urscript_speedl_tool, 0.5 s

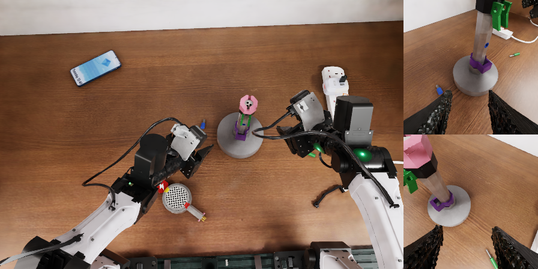R 205 718 297, -40 70 59, 82 -1 57, 54. L -4 765 268, 69 43 58, 67 -6 -74, 45. Camera 906, -1 94 35, 100 1 0

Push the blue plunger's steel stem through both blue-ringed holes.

speedl(in_tool([0.000, -0.001, -0.001, 0.00, 0.00, 0.00]), a=5) # right
rq_move(106) # right
speedl(in_tool([-0.026, -0.035, 0.061, 0.53, -0.16, -0.28]), a=5) # left
rq_move(134) # left
